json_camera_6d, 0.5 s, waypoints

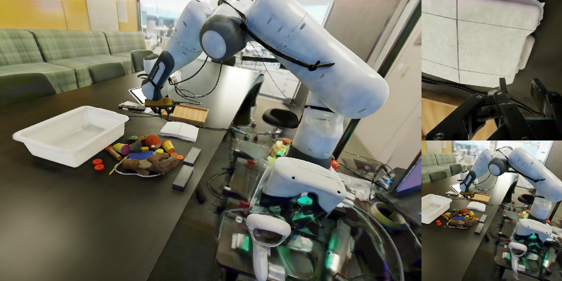R -257 -136 1059, -3 63 77, -100 2 -5, 35. Camera 560, 15 -84 -52
{"arm": {"position": [-0.257, -0.136, 1.059], "rotation": [0.047, 0.775, -0.631, -0.998, 0.017, -0.055], "gripper": 0.035}}

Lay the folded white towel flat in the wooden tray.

{"arm": {"position": [-0.205, -0.114, 1.027], "rotation": [0.475, 0.692, -0.544, -0.877, 0.325, -0.353], "gripper": 0.035}}
